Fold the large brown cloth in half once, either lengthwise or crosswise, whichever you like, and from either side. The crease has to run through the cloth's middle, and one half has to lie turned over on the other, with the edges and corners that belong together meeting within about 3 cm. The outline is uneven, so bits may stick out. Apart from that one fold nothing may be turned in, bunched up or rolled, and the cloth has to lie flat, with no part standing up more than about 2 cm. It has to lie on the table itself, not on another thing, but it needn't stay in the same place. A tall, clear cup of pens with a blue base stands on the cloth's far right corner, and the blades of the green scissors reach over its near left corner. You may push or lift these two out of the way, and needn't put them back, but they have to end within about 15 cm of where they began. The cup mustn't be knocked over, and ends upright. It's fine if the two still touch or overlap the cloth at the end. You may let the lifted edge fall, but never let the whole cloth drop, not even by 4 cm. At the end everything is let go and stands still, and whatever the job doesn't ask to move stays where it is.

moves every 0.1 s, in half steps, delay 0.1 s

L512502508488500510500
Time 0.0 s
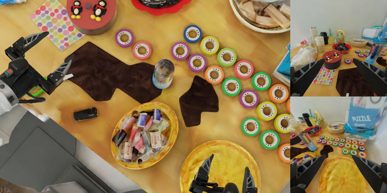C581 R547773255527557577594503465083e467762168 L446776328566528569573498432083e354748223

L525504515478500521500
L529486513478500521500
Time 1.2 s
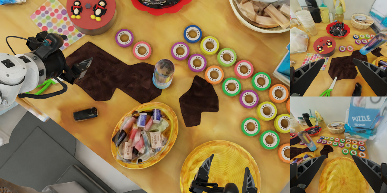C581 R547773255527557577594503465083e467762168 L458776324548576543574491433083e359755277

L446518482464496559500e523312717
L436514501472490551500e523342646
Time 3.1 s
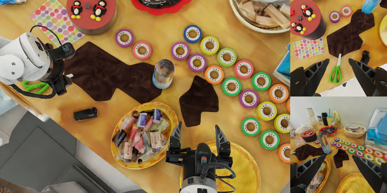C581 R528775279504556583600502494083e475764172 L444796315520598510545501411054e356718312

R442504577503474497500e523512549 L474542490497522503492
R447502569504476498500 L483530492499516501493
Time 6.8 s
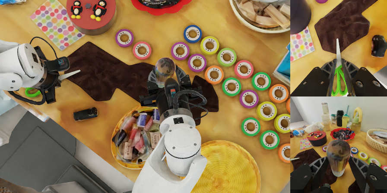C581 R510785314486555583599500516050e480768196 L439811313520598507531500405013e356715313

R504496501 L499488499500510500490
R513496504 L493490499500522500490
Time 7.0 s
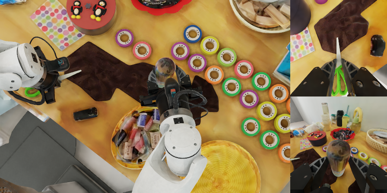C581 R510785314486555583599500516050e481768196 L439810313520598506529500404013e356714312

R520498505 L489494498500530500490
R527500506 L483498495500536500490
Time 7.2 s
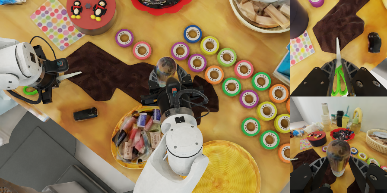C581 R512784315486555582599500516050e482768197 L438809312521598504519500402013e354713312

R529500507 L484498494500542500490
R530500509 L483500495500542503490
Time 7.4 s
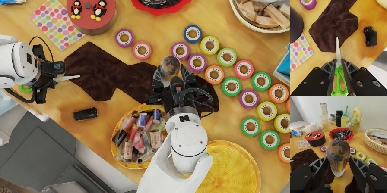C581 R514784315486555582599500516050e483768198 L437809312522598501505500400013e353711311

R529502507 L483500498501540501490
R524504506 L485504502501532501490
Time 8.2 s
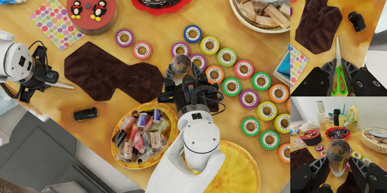C581 R520787317486555582599500516050e486767201 L433811310520598494472500404013e353707312

R501506501 L496510502
L497506503
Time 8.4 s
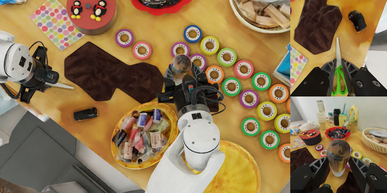C581 R520788317486555582599500517050e486767201 L433811310520598494472500404013e353707312

L499504501
hold
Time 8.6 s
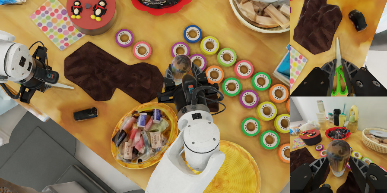C581 R521788317486555583599500516050e486767201 L433812310520598494472500404013e353707312

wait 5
R499502499500500500514 L500494503500500500516
R499502499500500500509 L500488503500500500516
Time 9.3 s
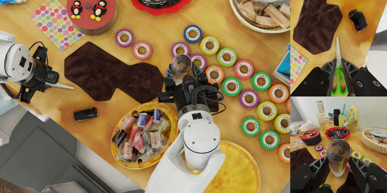C581 R521788317486555583599500516051e486767201 L433812310520598494472500404014e353707312

R500498494500500500526 L502480504500496500513
R501492487500500500519 L507474504500492500500
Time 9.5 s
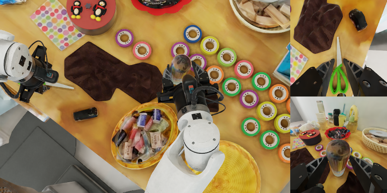C581 R521788317487555583599500516063e485767201 L433811311520598494473499404027e353707312

R505480472500500500515 L512474508500468500500
R508472459500500500506 L515478511500446500500
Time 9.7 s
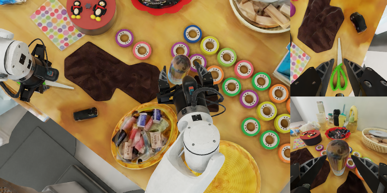C581 R520787315486555583599500516078e485768200 L433808312520598495480499402028e352707312

R515466443 L512488511499442501500
R520462431 L515494511497442503500
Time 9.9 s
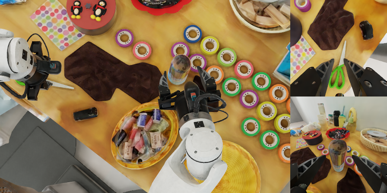C581 R521784311486554583599501516082e486768196 L435807313520598500502499400028e352708312

R531466422 L516498512499440501500
R538470418 L515498516499440501500
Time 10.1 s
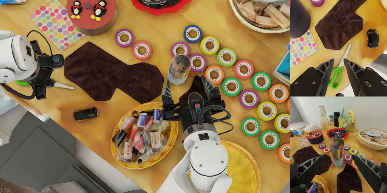C581 R524780304486554583599501516082e487767192 L436806314519598503524498403028e354710312

R546476412 L513498518499440501500
R553480410 L516496518499440501500
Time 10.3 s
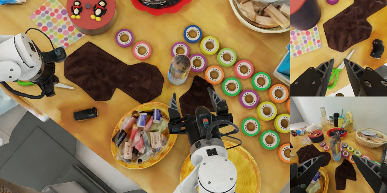C581 R527777295486554583599501516082e488766186 L437806316517598506546498411028e356712313

R556484410 L515498516499440501500
R556486410 L516498518500440503500
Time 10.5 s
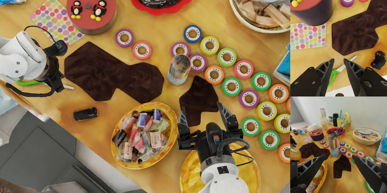C581 R533775286486554583599501516082e490765181 L439806318514599509565498424028e358714314

R557484409 L515498516500440503500
R557484409e528468431 L515496516499440501500
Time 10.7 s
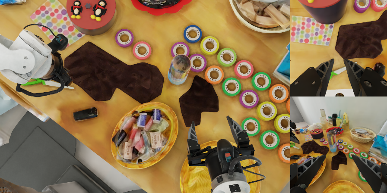C581 R538773277486554583599501516082e492763176 L440806319511599512580499440028e361715316

R557486409e533462427 L513498518499440501500
R559492407 L516498518499440501500
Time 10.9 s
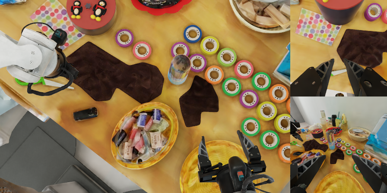C581 R544771268486553583599500516082e494761170 L442806321507599514592499460028e365717317

R533496444 L515498516499438501500
R512500481e513478468 L515496519499438501500
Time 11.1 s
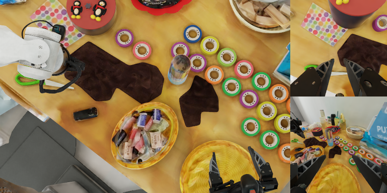C581 R549770260487554583599500516082e496758164 L443806322503599514598500482028e368718318

Re512482475 L509498511500466500500
R497504497 L504500504500492500500
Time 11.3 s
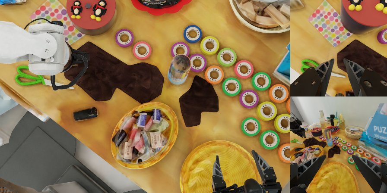C581 R550770259487554583599500515082e497756162 L444805324500599514600500501028e371720318

hold
hold
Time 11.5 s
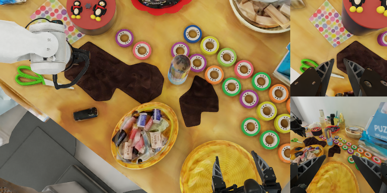C581 R550770259487554583599500516082e498755161 L445805324499599514600500503028e371720318

hold
hold
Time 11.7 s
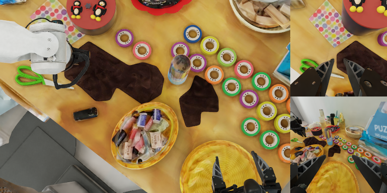C581 R550771259487554583599500516082e498755161 L445805324499599514600500503028e371720318

L499510501
L497518500
L494522500
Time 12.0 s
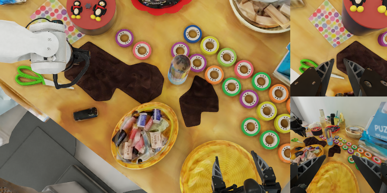C581 R550770259486554583599500516082e498755161 L444806324499599514600500504028e371720318

L496518499500502500500
L496516499
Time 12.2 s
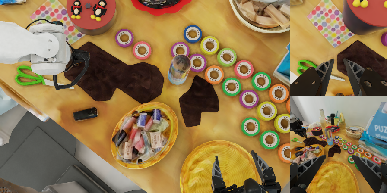C581 R550770259486554583599500516082e498755161 L444808324499599514600500503028e371721318

L499510499e503490506
L500510500e506488505
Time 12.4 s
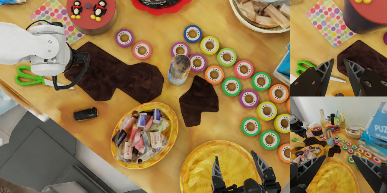C581 R550770259486554583599500516082e498755161 L443810324499599514600500503028e371721318

L502510504
L499512501
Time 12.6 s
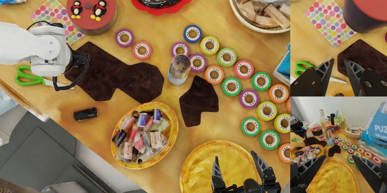C581 R550770259486554583599500516082e498755161 L444811324499599514600500503028e372720318

L500508500500500500472
L500504500500500500472
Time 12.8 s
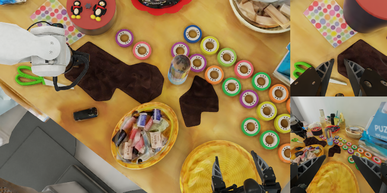C581 R550770259486554583599500516082e498755161 L443812324499599514600500503022e372720318

L501500501501500499485
L500500500501500499492
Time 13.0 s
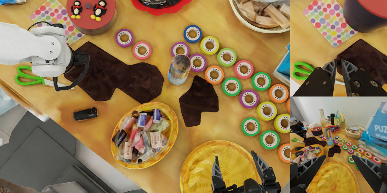C581 R550770259486554583599500516082e498755161 L444812324499599514600500503009e372720318

L499502499500500500492
L499502499500502500492
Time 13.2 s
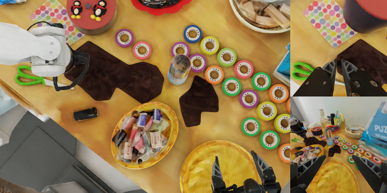C581 R550770259486554583599500516082e498755161 L444812324500599514600500503009e372720318

hold
hold
hold
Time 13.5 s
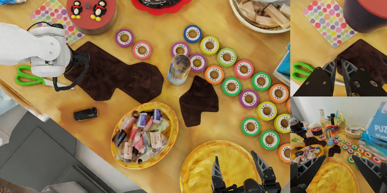C581 R550770259486554583599500516082e498755161 L444812324500599514600500502009e372720318

hold
L500462500503502500493
L501426501506504500493
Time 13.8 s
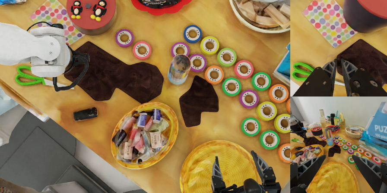C581 R550770259486554583599500516082e498755161 L443811324499599514600500502009e371720318

L516406501513508498493
L520408496518512498493
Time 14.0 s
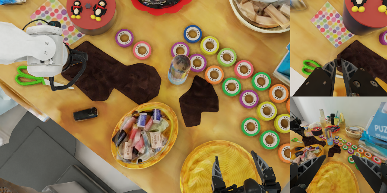C581 R550770259486554583599500516082e498755161 L443803324499599517600501500009e370717319

L534414490520518496493
L542420487521522498493
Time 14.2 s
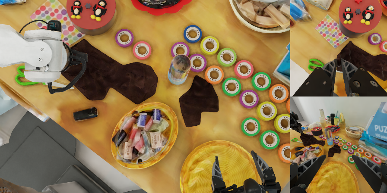C581 R550770259486554583599500516082e498755161 L445794324500597524600501495009e371715320

L555434482520528496493e543466521
L560446479518532495493e547462519
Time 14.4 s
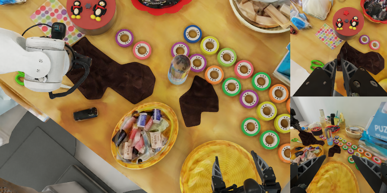C581 R550770259486554583599500516082e498755161 L450787322504595531599501487009e374712321

L560458479513532498493
L563470476508532500493
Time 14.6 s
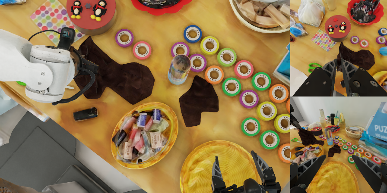C581 R550770259486554583599500516082e498755161 L456782320509593536597500475009e379709323

L542482487506518500493
L541490489507514510493e565468509
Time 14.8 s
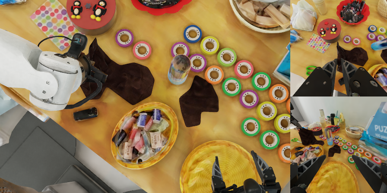C581 R550770259486554583599500516082e498755161 L462779317513592536594501465009e385708324

L553494484509520519493e602460507
L566498485512514522493
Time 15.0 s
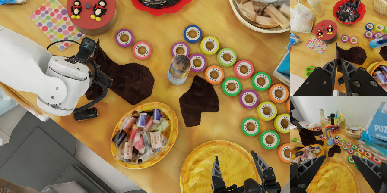C581 R550770259486554583599500516082e498755161 L466779315510592538591506459009e392705325

L563506485514504524493
L551504490513500518493e615448473
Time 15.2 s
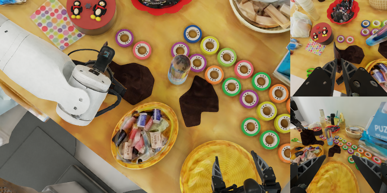C581 R550770259486554583599500516082e498755161 L473779312504591541588516455009e406701324

L548512495515500516493e609460462
L548522492516500518493
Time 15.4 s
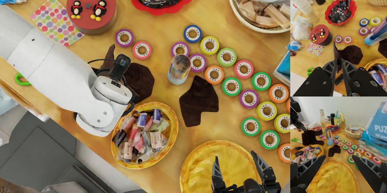C581 R550770259486554583599500516082e498755161 L478780310498589545586524456009e419696321

L546522491513500515493
L525512499507498510493
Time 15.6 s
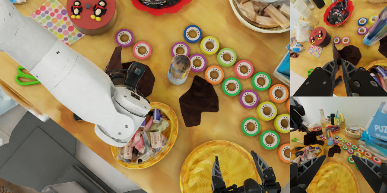C581 R550770259486554583599500516082e498755161 L483783309494587550584531456009e429695316

L517512499506498508493e547482467
L518516498507500510493e549482461
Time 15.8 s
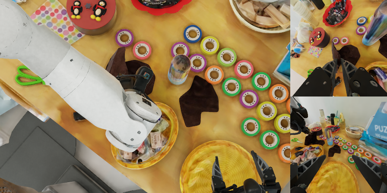C581 R550770259486554583599500516082e498755161 L485785308490585551583535457009e434695313

L523512499509500505493
L517512502506498505493
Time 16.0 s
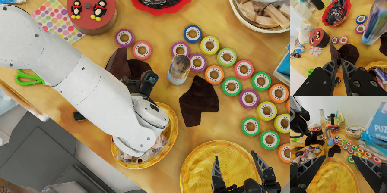C581 R550770259486554583599500516082e498755161 L487786307488584553582539458009e439694309

L513510498506500505493
L511508497504500504493e526496475
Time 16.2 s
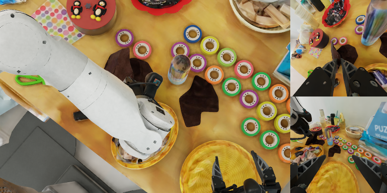C581 R550770259486554583599500516082e498755161 L488787307486582555581541459009e442694307

L510508498503500506493e525494476
L513506504504500504493
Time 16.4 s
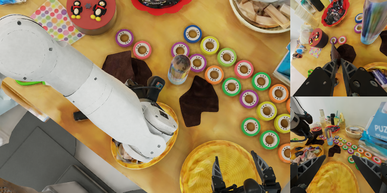C581 R550770259486554583599500516082e498755161 L489789306485581556580543459009e444695304

L511508500504500504493
L506504497
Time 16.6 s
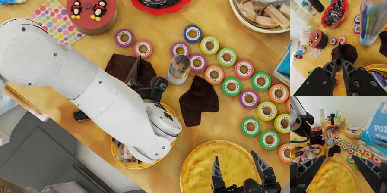C581 R550770259486554583599500516082e498755161 L491789307484580557580545459009e446695302

L503500500
hold
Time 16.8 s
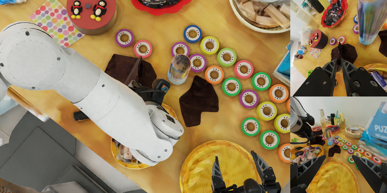C581 R550770259486554583599500516082e498755161 L491790306483580558579546459009e447696301

hold
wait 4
L500500500500500500521
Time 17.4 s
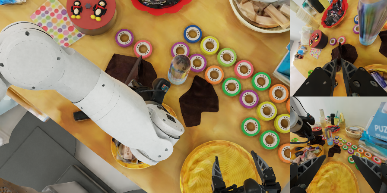C581 R550770259486554583599500516082e498755161 L491790306483580558579546460009e447696301

L500500500500500500521
L500500500500500500516
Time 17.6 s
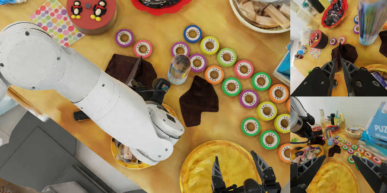C581 R550770259486554583599500516082e498755161 L491790306483580558579546460019e447696301

hold
hold
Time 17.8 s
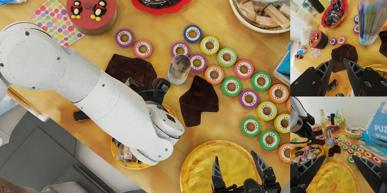C581 R550770259486554583599500516082e498755161 L491790306483580558579546460028e447696301

hold
hold
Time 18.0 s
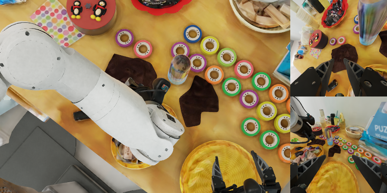C581 R550770259486554583599500516082e498755161 L491790306483580558579546460028e447696301

L493480499
L486458498
